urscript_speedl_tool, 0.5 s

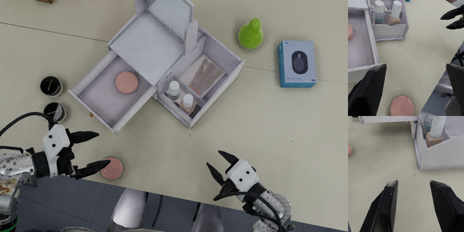R 95 747 67, -63 43 65, 72 1 69, 35. L -155 681 85, 84 44 31, 46 -27 -85, 65. Camera 853, 0 98 22, 100 0 0

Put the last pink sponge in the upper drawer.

speedl(in_tool([0.000, 0.000, 0.000, 0.00, 0.00, 0.00]), a=5) # right
rq_move(140) # right
speedl(in_tool([-0.177, -0.023, 0.051, 0.01, -0.59, 0.54]), a=5) # left
rq_move(44) # left
